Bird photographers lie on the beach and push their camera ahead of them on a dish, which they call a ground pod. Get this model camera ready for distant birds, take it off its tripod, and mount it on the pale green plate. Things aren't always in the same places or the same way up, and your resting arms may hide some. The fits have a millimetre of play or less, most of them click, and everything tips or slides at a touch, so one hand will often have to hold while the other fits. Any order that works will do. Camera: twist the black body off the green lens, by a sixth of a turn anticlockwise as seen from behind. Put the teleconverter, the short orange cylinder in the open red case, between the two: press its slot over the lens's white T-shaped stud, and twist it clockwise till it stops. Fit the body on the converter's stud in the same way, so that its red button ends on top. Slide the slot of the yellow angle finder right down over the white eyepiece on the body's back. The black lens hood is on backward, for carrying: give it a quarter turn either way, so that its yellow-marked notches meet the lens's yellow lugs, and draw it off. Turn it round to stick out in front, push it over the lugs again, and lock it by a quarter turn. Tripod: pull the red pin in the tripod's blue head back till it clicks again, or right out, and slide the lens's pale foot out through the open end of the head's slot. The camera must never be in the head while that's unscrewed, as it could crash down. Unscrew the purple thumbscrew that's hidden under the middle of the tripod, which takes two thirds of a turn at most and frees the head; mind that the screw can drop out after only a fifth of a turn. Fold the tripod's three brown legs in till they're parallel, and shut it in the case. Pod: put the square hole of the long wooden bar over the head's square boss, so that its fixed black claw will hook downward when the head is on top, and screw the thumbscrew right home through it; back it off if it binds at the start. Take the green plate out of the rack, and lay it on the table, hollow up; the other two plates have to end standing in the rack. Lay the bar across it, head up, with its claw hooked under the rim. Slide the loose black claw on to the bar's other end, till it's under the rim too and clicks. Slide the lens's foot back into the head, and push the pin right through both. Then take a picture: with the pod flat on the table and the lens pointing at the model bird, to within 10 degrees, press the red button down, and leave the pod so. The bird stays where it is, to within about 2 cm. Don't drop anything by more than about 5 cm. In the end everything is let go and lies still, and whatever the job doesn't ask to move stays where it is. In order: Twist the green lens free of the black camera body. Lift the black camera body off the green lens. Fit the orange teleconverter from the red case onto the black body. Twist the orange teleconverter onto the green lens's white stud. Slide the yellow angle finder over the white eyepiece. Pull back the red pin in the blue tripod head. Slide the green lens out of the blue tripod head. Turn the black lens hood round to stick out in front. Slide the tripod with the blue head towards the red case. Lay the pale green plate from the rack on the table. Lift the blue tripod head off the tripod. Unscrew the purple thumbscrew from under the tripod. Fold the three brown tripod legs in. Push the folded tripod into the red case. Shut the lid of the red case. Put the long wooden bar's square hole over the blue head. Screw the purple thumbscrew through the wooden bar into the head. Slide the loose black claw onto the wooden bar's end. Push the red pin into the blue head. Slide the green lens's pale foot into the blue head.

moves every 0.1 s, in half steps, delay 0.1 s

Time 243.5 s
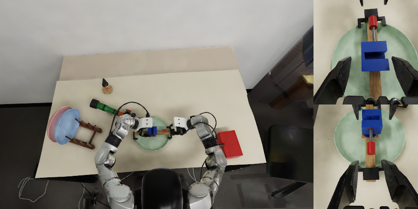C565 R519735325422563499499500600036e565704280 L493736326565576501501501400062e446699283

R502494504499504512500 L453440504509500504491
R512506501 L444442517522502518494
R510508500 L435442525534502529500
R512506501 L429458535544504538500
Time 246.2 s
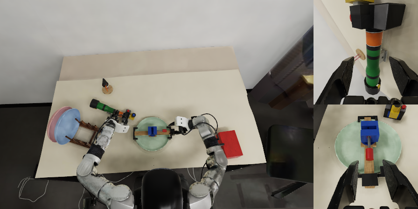C565 R518736326416554499499500600036e565704280 L445740349500563578463572442053e433698272

R471528499500500514500 L493534537
R470524498498500506500 L496532537
R474522499 L496526534
R485520497 L496516519
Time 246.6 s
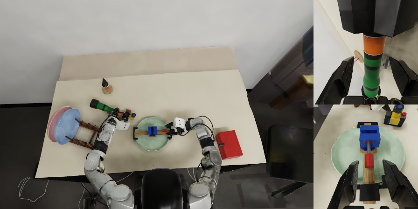C565 R513739326412547499499500600036e561708281 L444746356499562578464573441053e438701276

R493516495 L499508509
R500510497500498497464 L503500502500502500460
R501510496500498497464 L508498503500502500460
R499510494500498497478 L508496503500502500461
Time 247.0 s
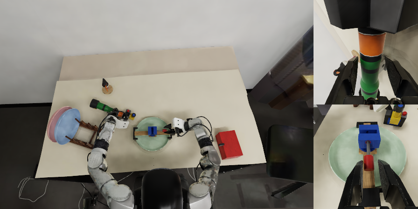C565 R513740326412547500500500600015e560708281 L443746357498562579464573442030e440701278

R498506496500500497486 L506502499497502500471
R501506496498500499486 L506502499500502500471
R502506497498500499486 L506502499500502500471
R501506498 L506480499
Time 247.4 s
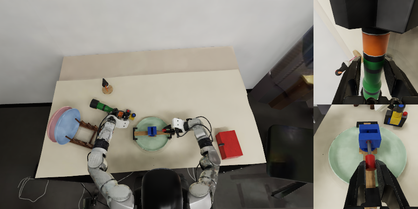C565 R512740326412548500499499600015e560708281 L443746357498562578464573442030e440700278

R501504498 L506456499
R501504498 L514438490500508497490
R501504498 L522422486503512495490
R501504498 L548418463503528492490
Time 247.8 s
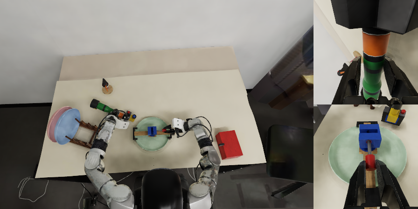C565 R512740326412548499499499600015e560708281 L444742353500566575460569439030e436697275

L577422444501544491490
L596424426498556489490
L606430416496560488490
L606428413496560488490
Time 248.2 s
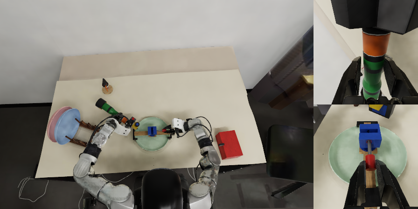C565 R512740326412548499499500600014e560708281 L457732341523569568447568449030e430690269

L610426411495560487490
L604426409495560487490
L604424409495560487490
L604440409495562487490
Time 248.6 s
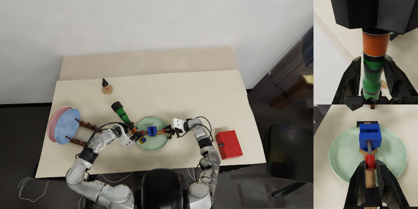C565 R512740326412548499499500600014e560708281 L474722324548572551435568466030e428686265

L604452412495562487490
L603486421492564487490
L606512426490566486490
L584532447491552489490
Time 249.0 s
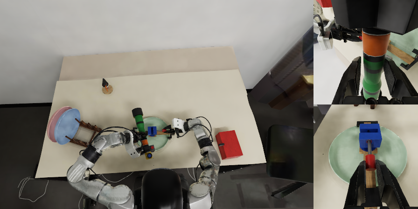C565 R512740326412548499499500600014e560708281 L493720309568570522430571490030e430687269

L554542469495534494490e527546534
L527538490499516494490e517540514
L514532500502506494490
L503510510505498493490
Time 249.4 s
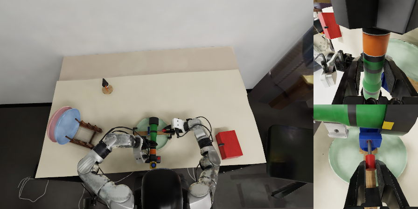C565 R512740326412548499499500600014e560708281 L498730304570571509429570498030e434693274

L506494509503498492490
L505490506502498494490
L505488506502498494490
L505488506502498494490
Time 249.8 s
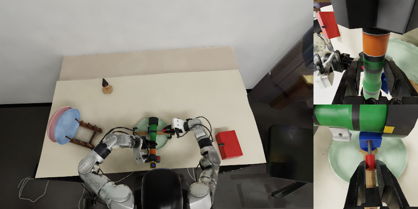C565 R512740326412548499499500600014e560708281 L499730304570571509429571499030e434694274

L507488505502498494490
L507490505502498494490
L506492502
L504494501
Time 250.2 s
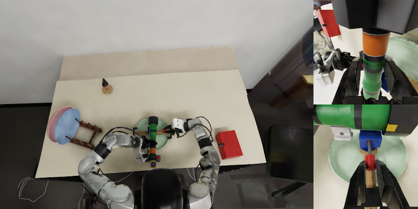C565 R512740326412548499499500600014e560708281 L499730305571569511430572498030e434695274

L503496500
hold
hold
L499502504501498498490
L499502509502496497490
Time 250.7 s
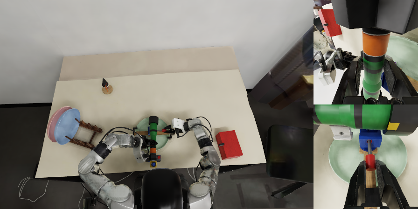C565 R512740326412548499499500600014e560708281 L499729305572569511431573498030e434695273

L496504512502494497490
L493508517504492498490
L493508520504492498490
L493508517503492500490
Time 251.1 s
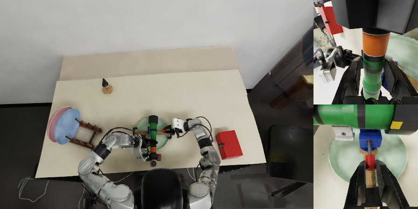C565 R512740326412548499499500600014e560708281 L499730307573567514433574498030e434695273

L496504512
L495504507
L497502505
L497502505
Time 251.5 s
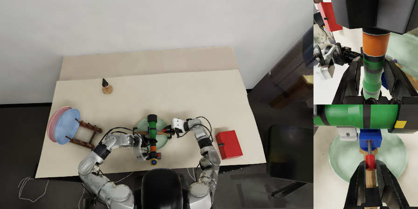C565 R512740326412548499499500600014e560708281 L499730308573566516433575497030e434696273

L497502505
L498502503
hold
hold
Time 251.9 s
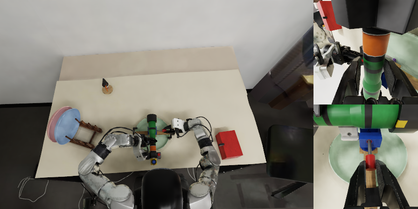C565 R512740326412548499499500600014e560708281 L498730309573566516433574496030e434696273

hold
hold
L500500503
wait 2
L499500504
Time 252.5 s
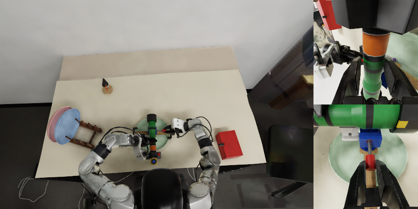C565 R512740326412548499499500600014e560708281 L498731309573566516433574496030e434696273

L500500507
L499500512
L499500512
L500500514
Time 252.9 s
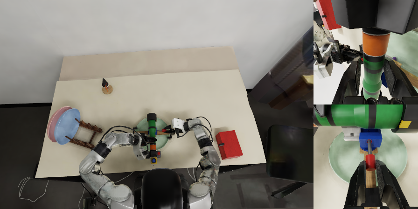C565 R512740326412548499499500600014e560708281 L498731310573567516433574496030e434696274

L499500512
L499500509
hold
hold
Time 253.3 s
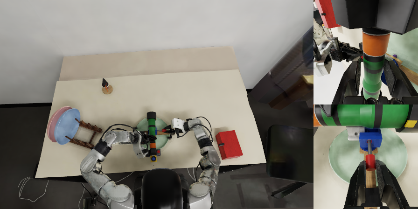C565 R512740325412548499499500600014e560708281 L498731312573566516433574496030e435696275

hold
hold
L500500510
L499500519
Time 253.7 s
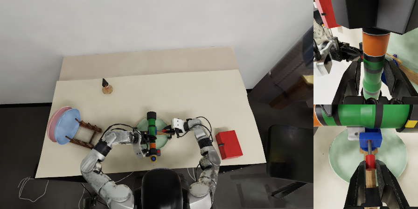C565 R512740325412548499499500600014e560708281 L498731312573567516433574497030e436696276

L498500523
L498500520
L498500516
L498500516
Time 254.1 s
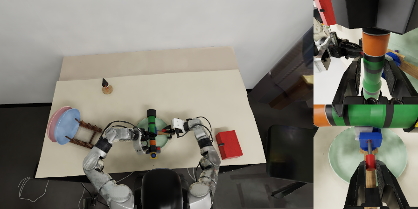C565 R512740325412548499499500600014e560708281 L498731316573567516433574496030e438696278

L500500514
L498500516
L497500510
L498500506
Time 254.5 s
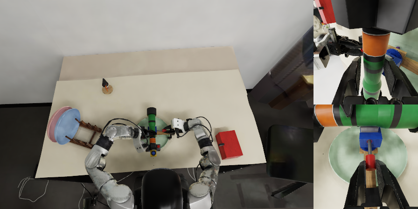C565 R512740325412548499499500600014e560708281 L498731318573567515433574497030e439695279

L499500504
L499500504
L499498504
L499500504
L498500503
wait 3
R500498500501500496490
R500496500500500493490
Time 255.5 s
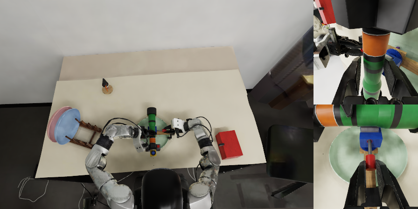C565 R512740326412548500499500600014e561708281 L498731318573567515433574497030e440695280

R498494499501500488490
R498494499502500487490
R497492500502498487490
R497490500502498487490
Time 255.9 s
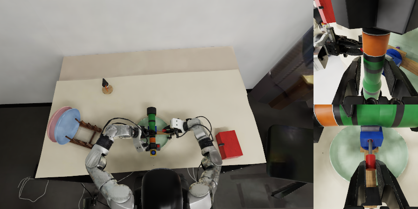C565 R512740325416554500500500600014e562707281 L498731319573567516433574497030e440695280

R487492501501498491490
R478494499
R473496500
R467494498
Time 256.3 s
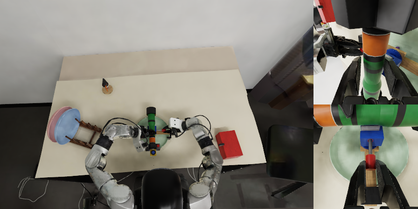C565 R511740326419558501501500600015e562706281 L497731319572567517433574496030e439695279

R462492498 L504498498
R462492498 L505498496
R461492497504496505490 L508498496
R459490495503496507490 L509498494
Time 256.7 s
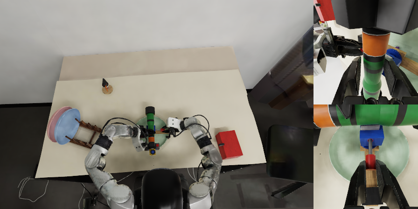C565 R510740326420560501502501600014e561706282 L496731320571568518432573496030e439695279

R455490495503494507490 L509498494
R451490493503494507490 L512498494
R454490492503494507490 L512498494
R458490490503492510490 L516498492501506496490
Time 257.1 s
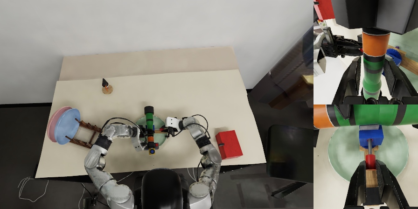C565 R509740327421561503504500600014e561706282 L495731320570568519431572495030e439695279

R458490490503492510490 L516498492501506496490
R459490488503492510490 L516498492501506496490
R461490489503492510490 L517498490499504494490
R461490489503490510490 L517498490499504494490
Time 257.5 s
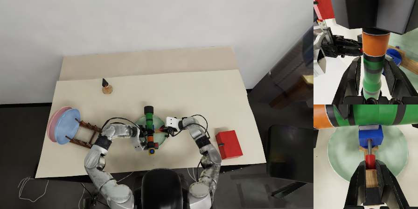C565 R509740327421561504504500600014e561706282 L495731320570569519431572496030e439695279

R462490488501490508490 L517498490499506494490
R462490488501490508490 L517498490499506494490
R462490488501492508490 L517498490499506494490
R462490488501492508490 L517498490499506494490
